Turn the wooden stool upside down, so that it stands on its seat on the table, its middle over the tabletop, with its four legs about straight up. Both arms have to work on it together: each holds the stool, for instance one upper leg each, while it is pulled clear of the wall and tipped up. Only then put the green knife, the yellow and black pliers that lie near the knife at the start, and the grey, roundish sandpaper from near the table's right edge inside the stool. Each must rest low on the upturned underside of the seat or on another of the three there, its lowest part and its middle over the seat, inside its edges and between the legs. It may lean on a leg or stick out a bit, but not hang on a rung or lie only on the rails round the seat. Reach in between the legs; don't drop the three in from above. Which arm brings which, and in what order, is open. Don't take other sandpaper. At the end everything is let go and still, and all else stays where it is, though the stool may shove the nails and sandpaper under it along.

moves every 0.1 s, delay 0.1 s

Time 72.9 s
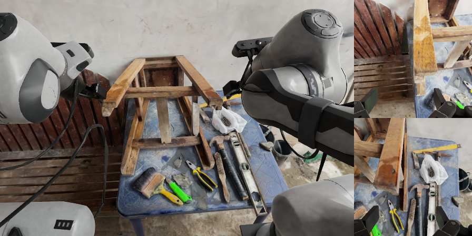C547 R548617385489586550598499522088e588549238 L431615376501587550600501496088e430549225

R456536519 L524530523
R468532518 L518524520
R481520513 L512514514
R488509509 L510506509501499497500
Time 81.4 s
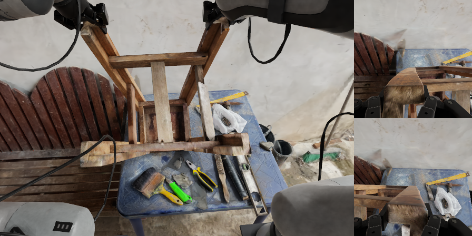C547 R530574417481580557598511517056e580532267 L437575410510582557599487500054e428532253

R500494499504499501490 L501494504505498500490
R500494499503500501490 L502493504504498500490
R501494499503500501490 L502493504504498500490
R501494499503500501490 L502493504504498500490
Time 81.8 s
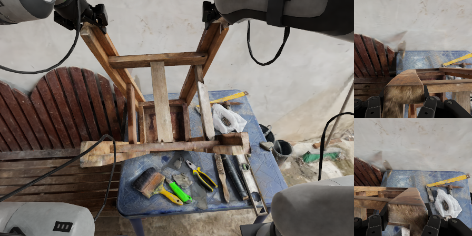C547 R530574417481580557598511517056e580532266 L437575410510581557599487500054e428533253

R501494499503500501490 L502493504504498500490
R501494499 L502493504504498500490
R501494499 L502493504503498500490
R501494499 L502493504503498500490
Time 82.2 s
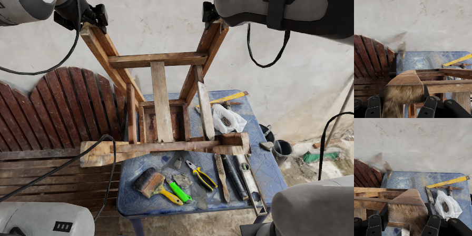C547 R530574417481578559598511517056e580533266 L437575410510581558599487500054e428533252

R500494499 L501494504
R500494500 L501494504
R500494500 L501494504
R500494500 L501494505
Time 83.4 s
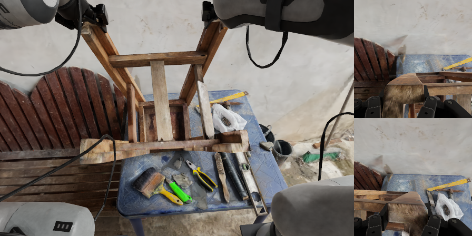C547 R529574420480577561598512517056e580532268 L436575413510579561599487501054e428532254

R489506564500501501490 L489505567501496499490
R489509571 L489508574501496499490
R489511575500501500490 L490510578501496499490
R489514577500502499490 L490513580501496499490
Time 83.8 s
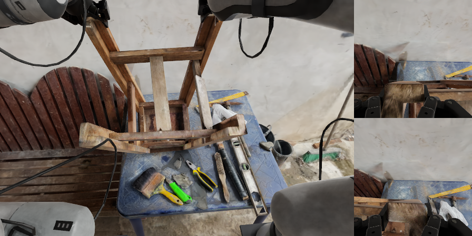C547 R527575436478575562598515516056e577529283 L434577429509577563599486503054e428529269

R489516577 L490515580501496499490
R490519577501501498490 L490517579501497499490
R490521577 L491519578501497499490
R490523575502500498490 L491521577501497499490
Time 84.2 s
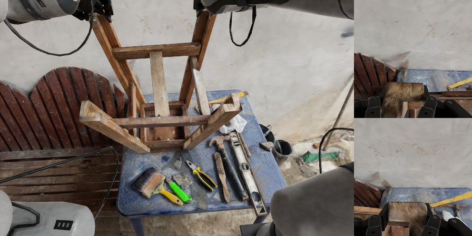C547 R525579455479575563598516513056e575530301 L432581448508576564599486505054e428529287

R490525575 L491523576501496499490
R490528574502500498490 L491525575501496499490
R490530574502500498490 L491527574501496499490
R490532571 L491529572501496499490
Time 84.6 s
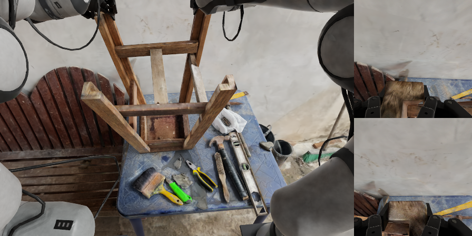C547 R523584473480574564598516512056e573534318 L430587466507575565599485506054e428533305

R489534569502500498490 L491530570501496500490
R490533564 L491530564500496500490
R490533559502500498490 L491529559500496500490
R490531552 L491527552500496500490
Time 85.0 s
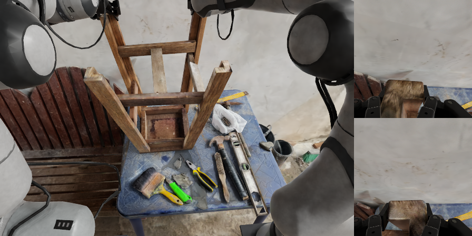C547 R522591489481574565598516510056e571541333 L429594481507574566599485507054e427540320

R490529546 L492525546500496499490
R492526539 L493522539500496499490
R493524533502499498490 L495520533500495499490
R494520525 L496515525500496499490
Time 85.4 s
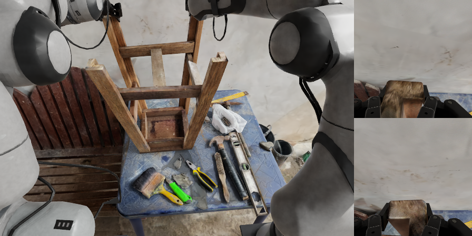C547 R520596498482573566598516510056e569547342 L427599491506574567599486507054e427546329

R495516518 L498512518499496498490
R495514513500500498532 L497510513499496498534
R494513511500500499532 L496510511499495498534
R494511509500500499532 L496508509499495498534
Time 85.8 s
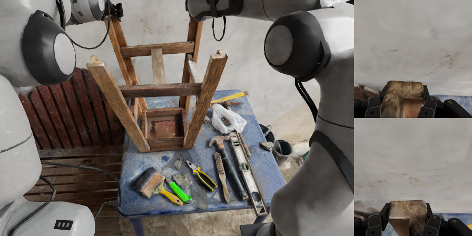C547 R521595500482572567598515511059e568549344 L428599493506573568599485507058e427548331

R496517505498500498526 L494508506498497500526
R502516491496500498517 L491495491498498501516
R508509478495501498508 L488482477498498502507
R517494462494501498500 L484466459497499502500
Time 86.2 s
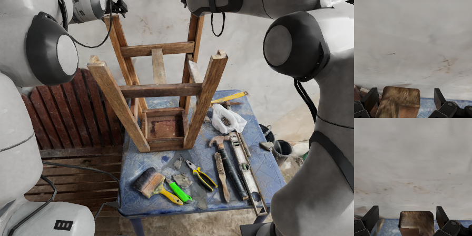C547 R519588502481568570598515512088e569547342 L429596495506572569598482509088e427547330

R524484447493501498500 L479455443496499502500
R541499436490498494500 L465473426492505506500
R554520430486494491500 L454495416488511509500
R563548430483490488500 L446523412485518512500
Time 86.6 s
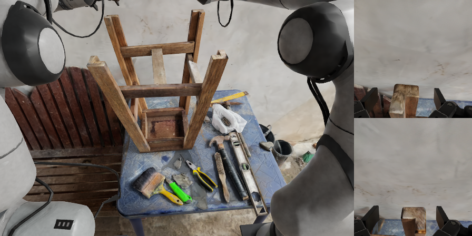C547 R525575493482567572598513513088e571541334 L425582486506571570598484508088e426541322

R566567433481487487500 L445541413484522513500
R563576438481486487500 L449550417484525513500
R558578441481485487500 L454551421485526512500
R548572447483486489500 L463546429487524510500
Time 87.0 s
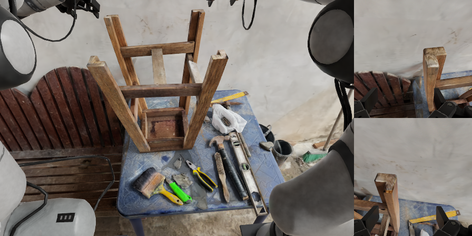C547 R547583478485578561597501524088e576534321 L406590464509581558599498487088e423535309

R540565452484487491500 L469540437489522508500
R525552462487491495500 L481528452492515505500
R513541471490494497500 L490519465494510503500
R504534477491496499500 L496513474495506501500
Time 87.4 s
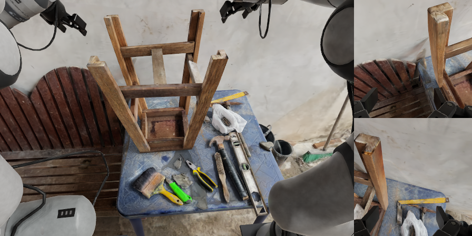C547 R557592471486583554594495533088e578533317 L399597454512585552596504472088e422533304

R500531480492498500500 L499511479495504501500
R500531481492498501500 L498511481495503500500
R500531482492499501500 L498511481496503500500
R500526486494499501500 L496509484497502500500
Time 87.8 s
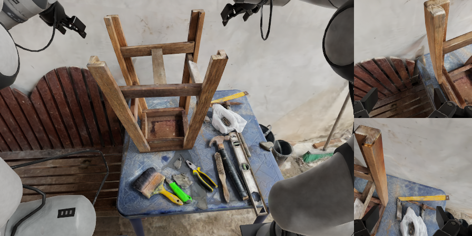C547 R556594469485585551594495534088e578532317 L399598452513586550595503470088e422533303

R501516491496500500500 L496506488
R500507495 L497502493
L499500498
R500498500
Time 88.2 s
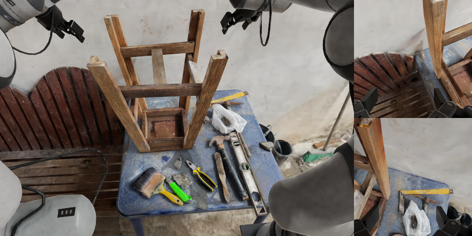C547 R557600466485587547594497535088e578532316 L398600448513587548595503468088e422532301

R500497501 L501500502
L501500502
L501500502
L500500502
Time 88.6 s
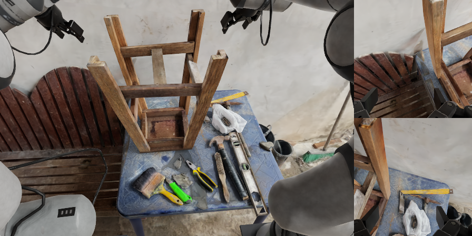C547 R557600465485587547594497535088e578532316 L398600448514587548595503468088e422532301

L500500502
L500500502
L500500502
L500500502
L500500502
L500500502
L500500502
L500500502
L500500502
L500500502
R506511499498497498500 L501516493498505499500
R512522496497493497500 L502532483497509498500
R521538492494488494500 L503554468496514497500
R528550489493484492500 L502569455495517496500
R531557486492481492500 L503576445495519496493
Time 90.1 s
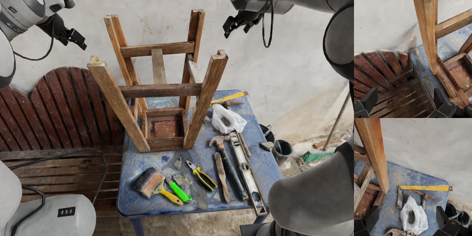C547 R561608464486590541590495542088e579533318 L400612443522587543590499457088e422532301

R531560484492479492500 L505576440495521496493
R530561482492478493500 L508573437496521497470
R529560481493478494500 L510570436497522497475
R529559480493478494500 L513567434498522498460
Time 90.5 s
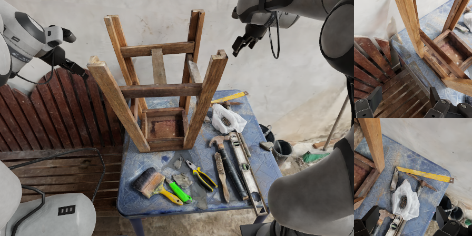C547 R571626459487595530580492560088e581535323 L402635426534588533579493439067e420532301

R529559479493478495500 L514566433499522498471
R528558478494478495500 L516564431500521499481
R528558478494478495500 L517562430500521500492
R527558477495478495500 L518560429501521502500
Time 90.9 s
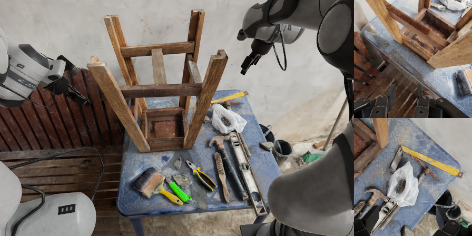C547 R580644452487597519565494576088e584537328 L407656407543587523563490423037e420532301

R528559477496478495500 L519559429502521503500
R529559477497478494500 L521558429502521504500
R530560478498478494500 L523557429503522505500
R530560477498478494500 L529557431503523506500
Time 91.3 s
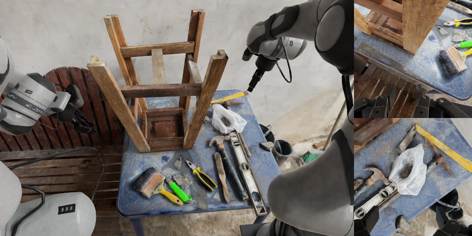C547 R588662444488599509549498587088e587541333 L414673387547587514544491410038e420532302

R530560477498478494500 L534557433503525506500
R530560477499478494500 L541556436502527508500
R529560478500478495500 L546554440502528509500
R529560476501478495500 L556550448502530510500
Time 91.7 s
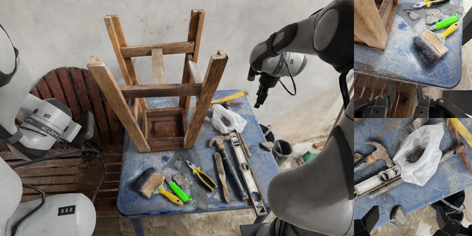C547 R596680437490599503530500595088e590545339 L426690368546589504519494402038e422533305

R528560475501478495500 L563545455502532511500
R529558472501477495500 L571539466501534512500
R530557471501476495500 L575535475501535512500
R531553470501476496500 L578531486502536509500
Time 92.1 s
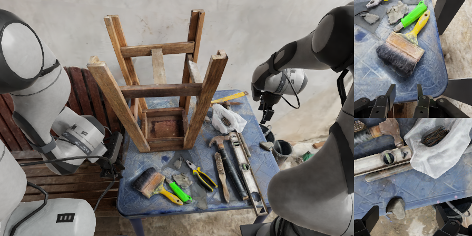C547 R604697428493600499510502599088e595550345 L448702356537593490486495401038e429537313

R531551469502476496500 L580530495503536506500
R528546472502478497500 L579527506504535502500
R524543475502480497500 L577526515504533500500
R518538481502484497500 L569527518504528498500
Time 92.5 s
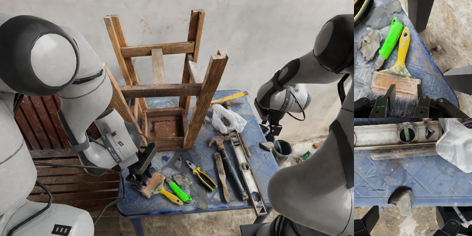C547 R612712419495600497490503599088e600556349 L474708354530594480450498414038e439542322

R514534486502487498500 L561529518504524498500
R509528492502490498500 L545531513503517499500
R506523496502492498500 L533532509503513499500
R505517500503494498500 L520528506502508500500
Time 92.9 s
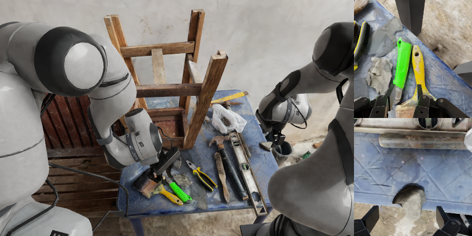C547 R615721415496600496483503598088e603561352 L489714357528593477434501425038e445549330

R505513502503495498500 L511523504502505501500
R505508503503495498500 L505515504502504501500
R506504503502496498500 L502508504503503501500e497508508
R505502504502496498500 L500504504503503501500e496504505
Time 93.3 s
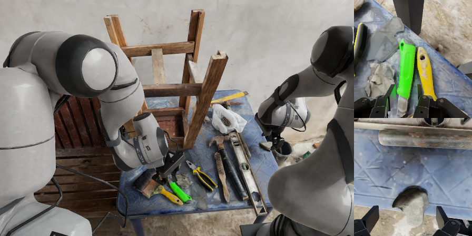C547 R615724414496600496481503598088e604563353 L493720357528593475431501427038e447555335

R505501504502496498500 L500501503503502501500
R505501503502496498500 L499500503
R505501502502496498500 L498500503
R504502502502497499500 L498500502
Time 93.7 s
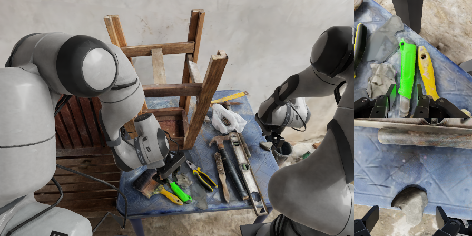C547 R615724415497600497479502598088e604564354 L494720358528593477429503429038e446556336

R502502501 L498500500
L498500498
L499500498
L499500498
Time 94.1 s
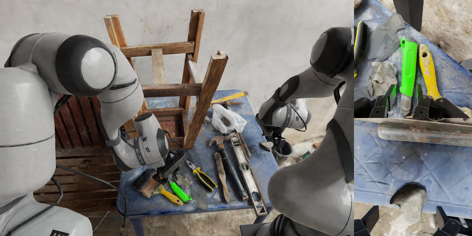C547 R616725415498600498478501597088e604564354 L494720358527594477430503429038e446556337

hold
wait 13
R501506499500502500500 L503506499
R503514498500503500500 L506513497
R503522498500504500500 L509520496
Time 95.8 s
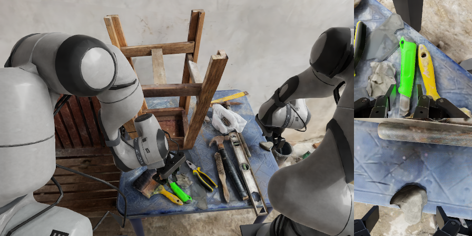C547 R616725415498600498478501597088e604565354 L494721358527594477430503429038e446557337

R502529499500504500500 L511526495
R501529501500504500500 L511526496
R500526504500504500500 L511525499
R500519507500503500500 L509518501
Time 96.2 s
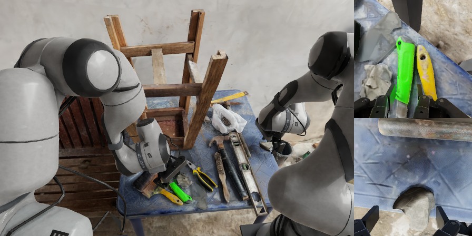C547 R617732412497600498479501598088e605568356 L495726356526594477430502429038e447560340

R501512509 L508513502
R501508509 L505511500
R500506508 L504509501
R500506507 L504508501e500508506
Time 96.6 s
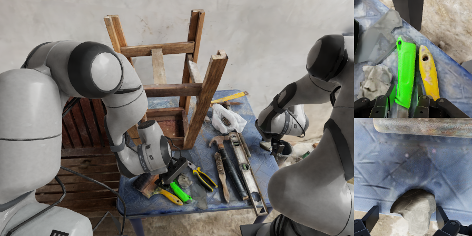C547 R617733413497600498479501598088e606570357 L496727356527594477430502428038e447562342

R500506506 L504507501
R500505505500502499460 L504505501500500500462
R500503503500502499460 L503503500500500500462
R500501501500501500460 L502502499499500500465
